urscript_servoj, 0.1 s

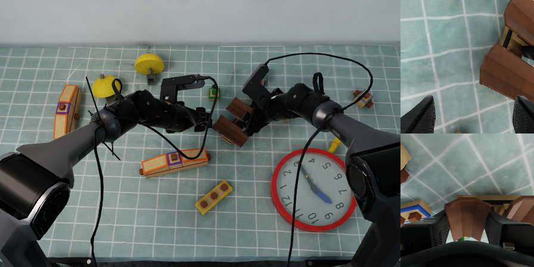R joints 14 113 -66 39 28 -70, 402 -121 37, 29 40 -87, -81 59 1, 43. L joints -31 108 -69 -45 30 11, 357 8 84, 25 -52 -82, -18 -85 49, 54. Camera -7 -3 852, 40 0 -92, 1 -100 0
servoj([0.2464, 1.9715, -1.1446, 0.6844, 0.4957, -1.2264]) # right
rq_move(145) # right
servoj([-0.5423, 1.8881, -1.1961, -0.7939, 0.5290, 0.1886]) # left
rq_move(115) # left

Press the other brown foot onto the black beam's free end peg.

servoj([0.2471, 1.9685, -1.1396, 0.6867, 0.4919, -1.2283]) # right
rq_move(106) # right
rq_move(113) # left
